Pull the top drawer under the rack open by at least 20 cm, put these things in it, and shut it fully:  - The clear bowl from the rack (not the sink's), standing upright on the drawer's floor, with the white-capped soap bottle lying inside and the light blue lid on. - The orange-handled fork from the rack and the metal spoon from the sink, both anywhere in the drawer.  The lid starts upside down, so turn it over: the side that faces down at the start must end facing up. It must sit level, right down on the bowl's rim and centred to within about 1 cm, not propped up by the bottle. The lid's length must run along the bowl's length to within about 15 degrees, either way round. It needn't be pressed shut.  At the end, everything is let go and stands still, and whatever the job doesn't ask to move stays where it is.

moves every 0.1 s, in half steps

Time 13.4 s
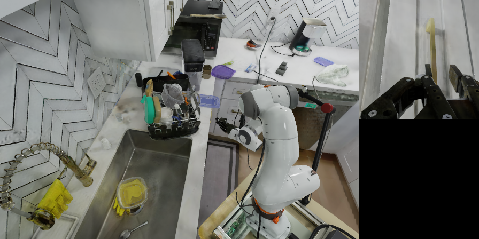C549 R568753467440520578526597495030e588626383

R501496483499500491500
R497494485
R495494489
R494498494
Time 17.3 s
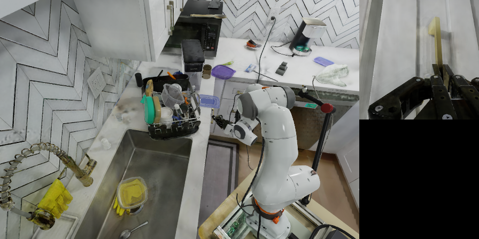C549 R565755476439522577528596495011e588629385

R685500465
R694500464
R689500464
R682500467
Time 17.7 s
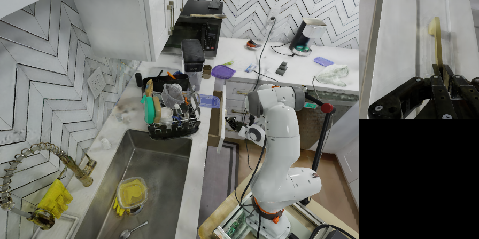C549 R588755472440522577529596494011e598629386

R671500469
R664500469e581518507
R658500471e581522507
R650500473
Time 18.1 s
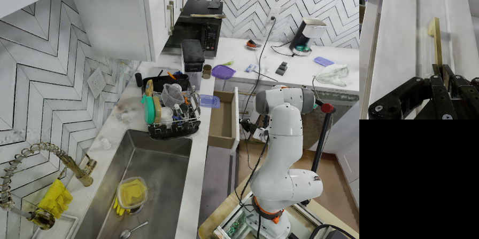C549 R610755468441523578529595494011e607631387

R643500473
R602500481
R563500490
R528500496
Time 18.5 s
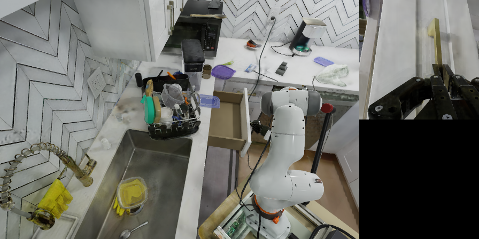C549 R626755465443523579529595493011e614633387

R504502499
R496502501502494503490
R496502501502494503490
R497502502502494503519
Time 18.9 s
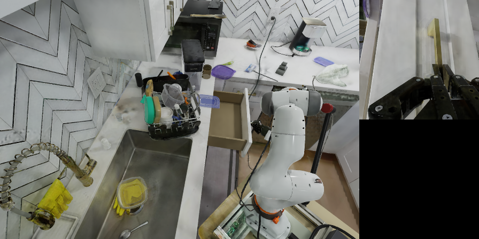C549 R626755465443523579529595493011e615633387

R498502501502494503519
R498502501502494503519
R496498498501496504510
R496494493
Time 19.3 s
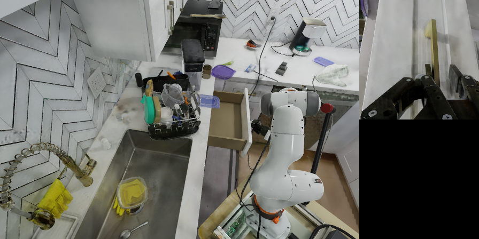C549 R626756466442523578529596494030e615635388

R497488492
R500488493
R503488493
R502490496
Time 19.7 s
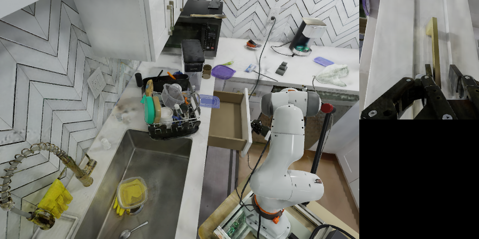C549 R626756465441522578528596494030e615635388

R501492497
R498492497
R496492498
R496492498
R496494498
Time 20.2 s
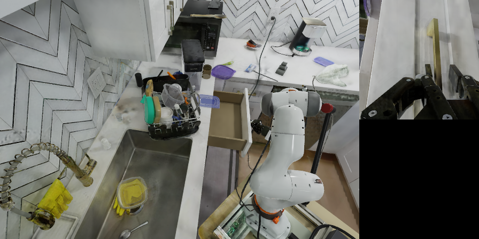C549 R626755465441521578528596495030e615635388

R498496497
R498498497
hold
hold
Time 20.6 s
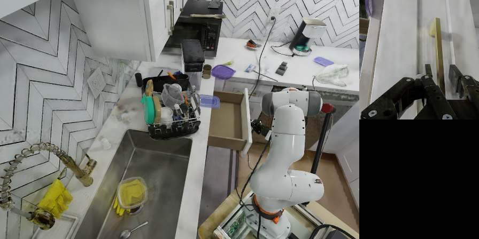C549 R626754465441521578527596495030e615634388

hold
R498504501
R498504501
R498504501
R498504501
R498504501
R498504501
R500504500
R501504502
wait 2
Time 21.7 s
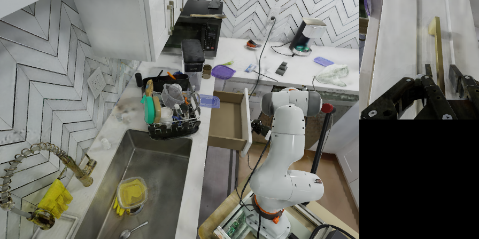C549 R626755465441522578528596494030e615634388

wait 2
R518498502502508499500
R535494506502514499500
R553484508503524498500
R564476510503532498500
R556426509512544490500
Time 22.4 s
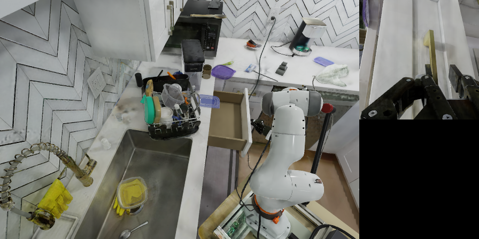C549 R632754466449523583529595492030e615632386

R543380508520552480500
R525340502526556471500
R507318496527556465500
R472314480532542458500
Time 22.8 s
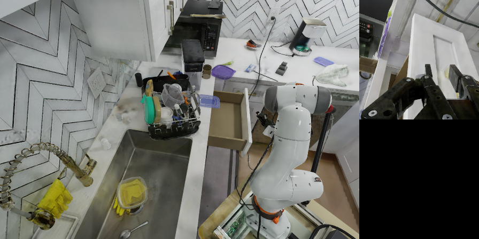C549 R637735470475517595541591495030e610617376

R447318463533526452500
R411342444533498445500
R390362434533476438500
R375378429531460434500
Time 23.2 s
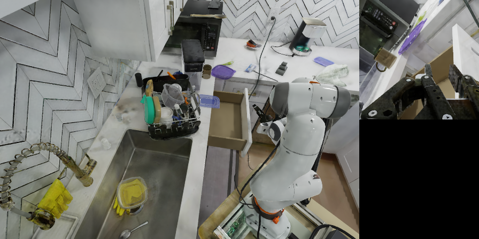C549 R623714464475508596564576510030e605602358

R365384429530452433500
R361386431532448431500
R358384433533446430500
R355384435538442430500
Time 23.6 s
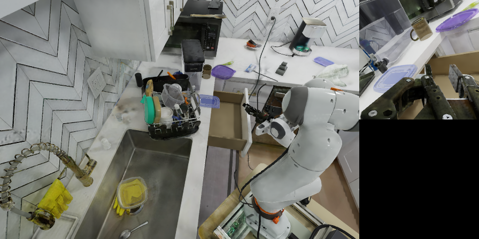C549 R600701455450509586579547541030e605594340

R351382437540440430500
R350386446549436432500
R349390453556430432500
R357404465563426435500
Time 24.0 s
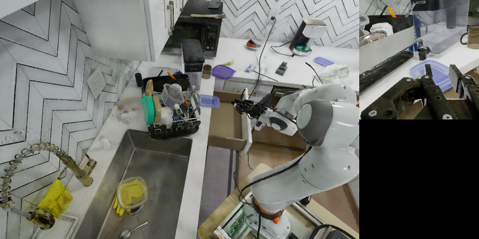C549 R577685446426512566567506574030e606591323

R368416481566424440500
R377428499569422445500
R378434508570418449500
R379440512569416452500
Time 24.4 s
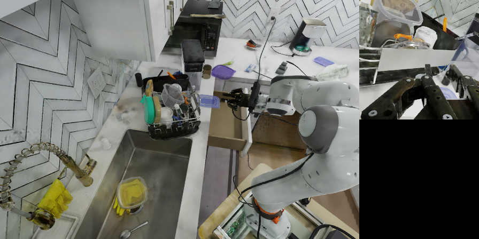C549 R558673442410519538529461588030e605591321

R380448517566414452500
R378452518566414452500
R379456520566412452500
R379456520565412453500
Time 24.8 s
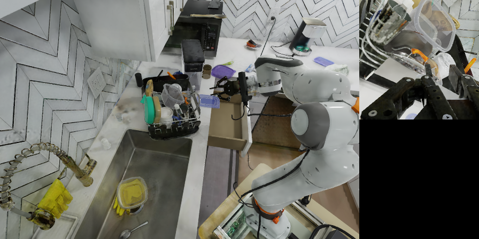C549 R540664442407537509479431569030e602591326

R379456520564410451500
R379458520564410451500
R381458519563410449500
R375468513556412451500
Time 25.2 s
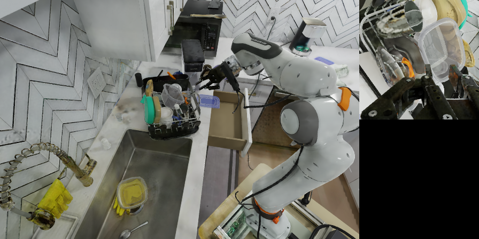C549 R522655442422562489438426524030e596592333

R367476506553416453500
R359500492540428459507
R355520480527440465507
R366534475517452472509
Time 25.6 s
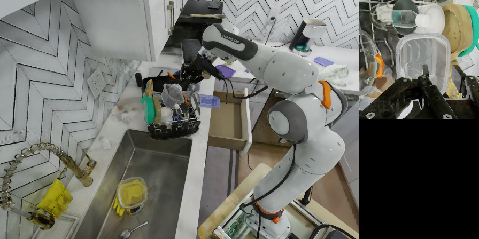C549 R501652438442580483422440483037e589594339

R380540478511462476500
R422534494503476483500
R458526509500488488500
R485520517496494493500
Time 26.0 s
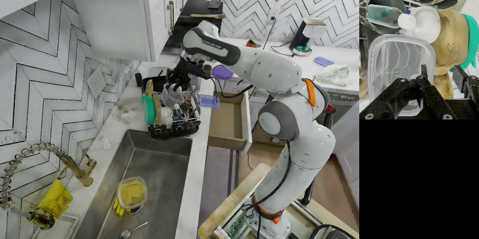C549 R489655434450584481421446470041e583597343

R498516516494498494500
R500514512494498494500
R501514509494498494500
R502514506492498496500
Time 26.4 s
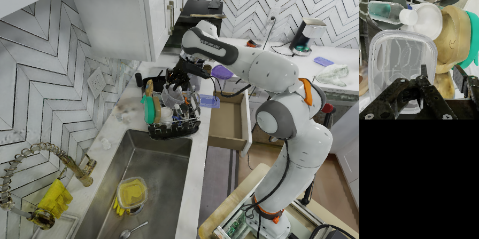C549 R488656435451585480421447469041e582598345

R502510503493500497500
R501506502
hold
R499496496
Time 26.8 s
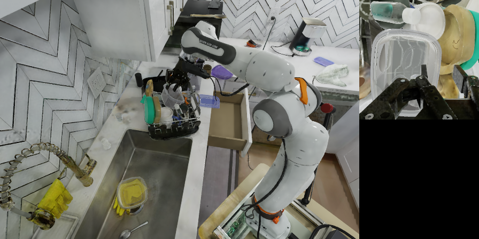C549 R488657436452585478420448471041e581599347

R501494494
R501496494
R501498494
R501500494
R501500494
R501500494
R501500494
R491520487
R479540478503502501500
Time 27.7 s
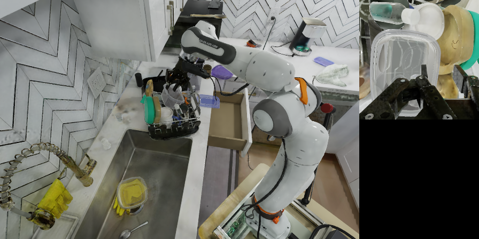C549 R488657436452585478420448471041e581599347

R469554475504502499496
R463560476
R473544484
R486526493
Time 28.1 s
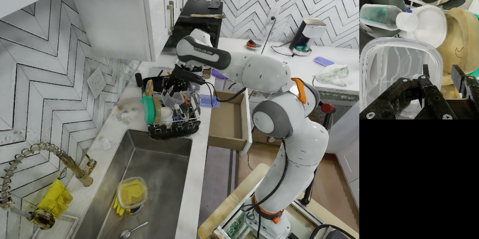C549 R484665432453585478420448471037e580599346

R494512499
R498504504
R499502503
R497502499
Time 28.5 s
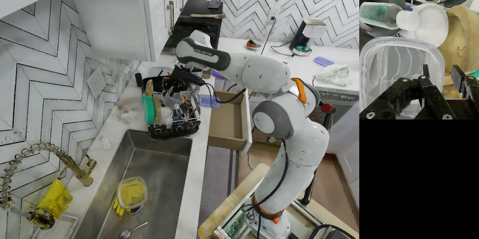C549 R484665433452585479420448471037e580598346

R498504497503500501463
R498504497501500502463
R499504498500500500467
R500502500500498500477
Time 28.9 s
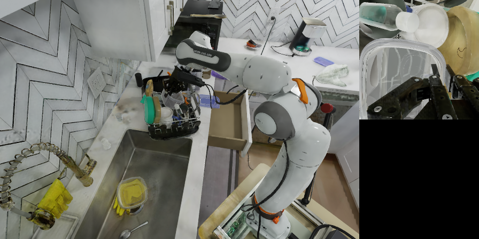C549 R483666432452586480420448471013e581598345

R498500501500498500487
R498502501500498500487
R498502501500498500487
R507480503
R514458507
R525434510
R536416515
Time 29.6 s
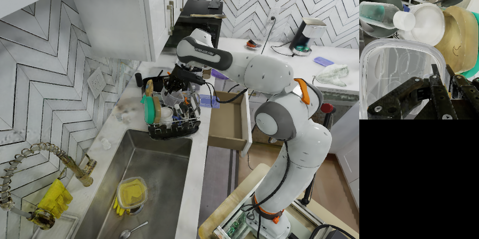C549 R484661433451585481420448470013e582597344

R561406520
R577402526
R604410530497502495490
R623418531497504492490
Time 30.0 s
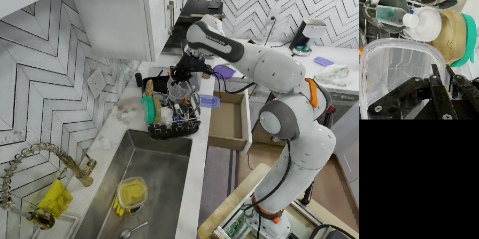C549 R495648436451585482420448470013e585596343

R648444529498508487490
R668464526499510484490
R679486521498512479490
R685500515499512477490
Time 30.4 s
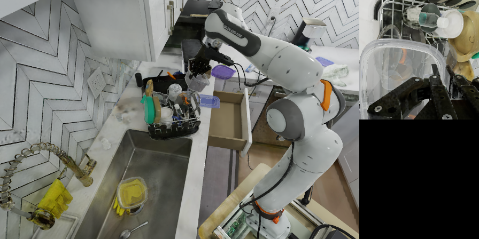C549 R519643442458589486414455476013e590594340

R686526507500516474490
R684546499502520470490
R675574490501524466490
R666596487504528462490
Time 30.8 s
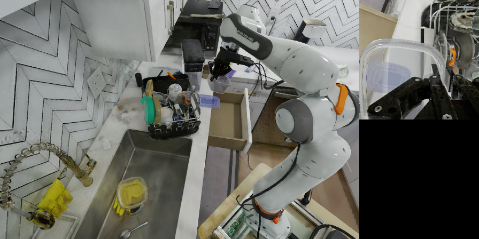C549 R547650444472595490406471485013e595593335

R648616484505532461490
R637630482505534461490
R617640481506530465490
R603646482506528470490
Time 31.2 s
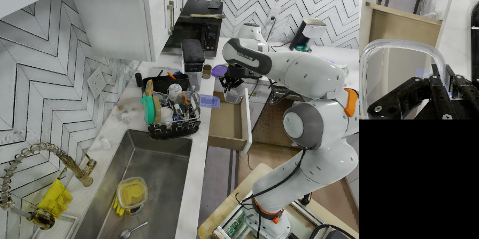C549 R567670443491599495400491498013e598591329

R579650486506522477490
R564650489505520482490
R542650491504514488490
R529648497502510492490
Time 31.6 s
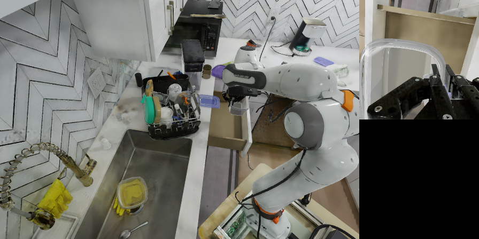C549 R575694441499600498400499506013e598592330

R518650502501508494490
R513652508501506497490
R510654512501506497490
R507656514
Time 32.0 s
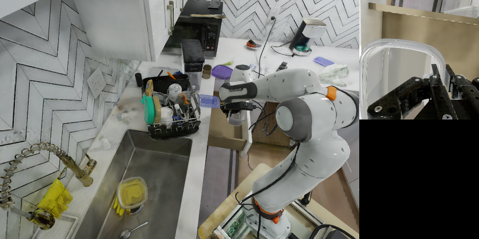C549 R577717440501600498400501507013e595593338

R504656514
R503658515
R501652516
R502646518
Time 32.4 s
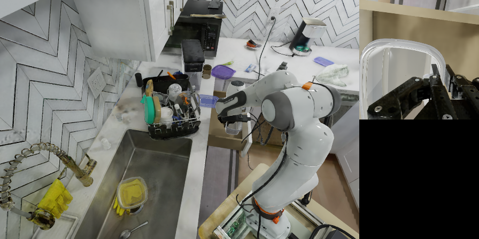C549 R577739439502600499400502508013e590598350

R502616518
R503588519
R502562521
R501546523
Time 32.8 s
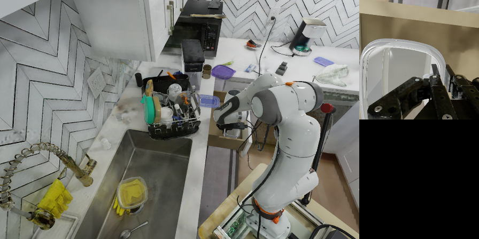C549 R577753438502600498400503508013e587604359

R500528526
R500518526
R501510523
R501506523
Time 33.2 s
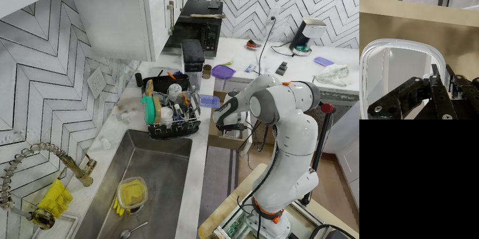C549 R577755439502600498400502508013e587605361

R501506523
R500506522
R500506519499500503522
R500508512498500501522
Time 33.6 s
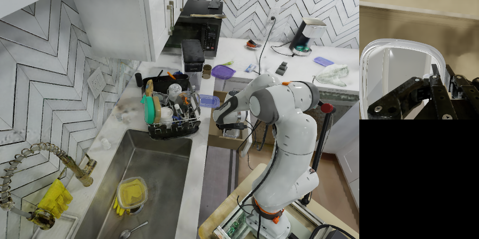C549 R578756441501600499400501509018e587606362

R501506504498500501521
R500504500497500499512
hold
R499498496
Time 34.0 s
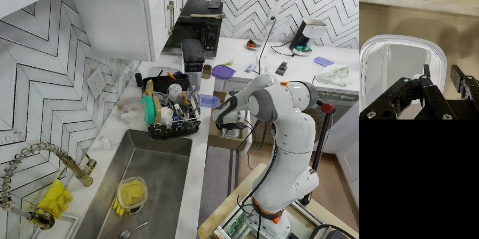C549 R578757442501600499400501509034e587607364

R498496494
R498496494
R499496496
R501496497
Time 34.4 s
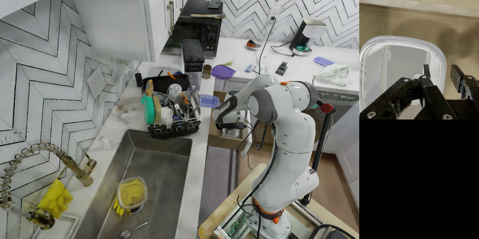C549 R577757442501600498400501509034e587607364

R501496497
R501496497
R501496497
R501496497
R501496497
R501470497
R501444497
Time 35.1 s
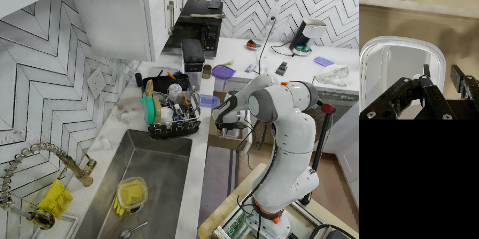C549 R577756441501600497400501508034e587606363

R502406499
R506376498
R509346496
R513328494
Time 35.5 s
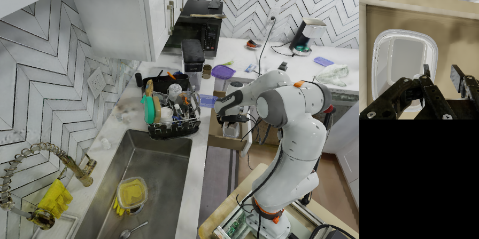C549 R577739442500600497400500507034e590600353

R513318491
R514316488504502499500
R501318487509492506500
R490324488512482511500
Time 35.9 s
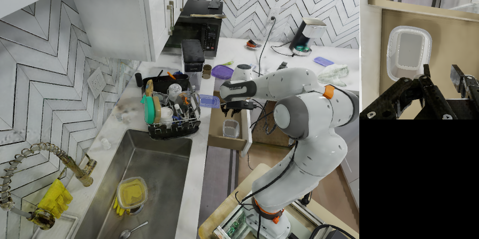C549 R578711442498600499400498506034e596593336

R471348485519464521500
R456372484524450530500
R442400481526444536500
R437418477527440537500
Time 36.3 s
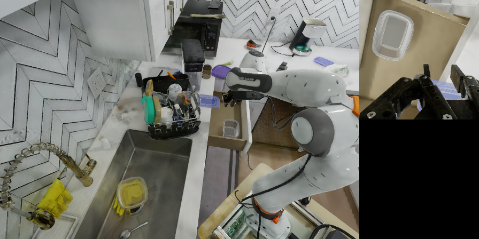C549 R571690440484598508403486482034e601591322

R434430476528438539500
R434432479529438541500
R435430481531438540500
R437428481531440540500
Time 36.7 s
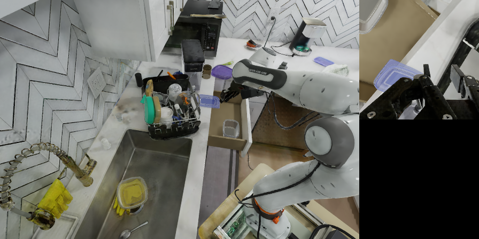C549 R561678438462592512418472449034e606591315

R437426481531440540500
R436426482531440540500
R438424486531440540500
R437420491531440540500
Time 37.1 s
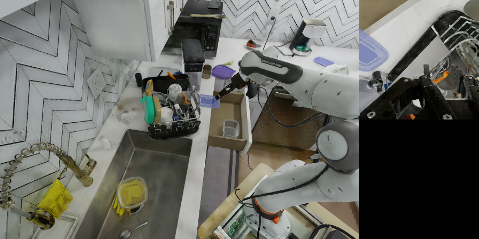C549 R551667433441580508445468423034e612591312

R437418496531440540500
R435418500531440540500
R428432499531442540500
R417448502531442540500
